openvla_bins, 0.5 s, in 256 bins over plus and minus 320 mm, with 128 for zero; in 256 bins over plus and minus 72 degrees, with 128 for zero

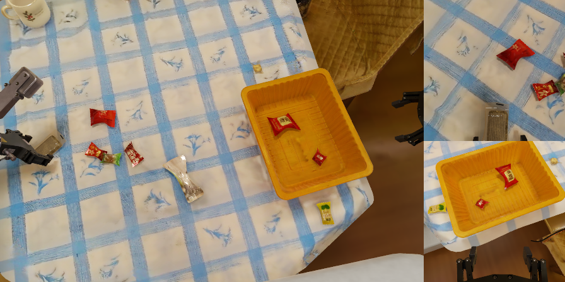R 382 -42 795, -64 24 73, 9 -92 38, 70. L -388 17 872, 22 11 97, 77 59 -24, 64. Camera 861, 0 -38 -92

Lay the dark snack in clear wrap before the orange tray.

128 128 128 128 128 128 253 130 128 141 128 132 136 227
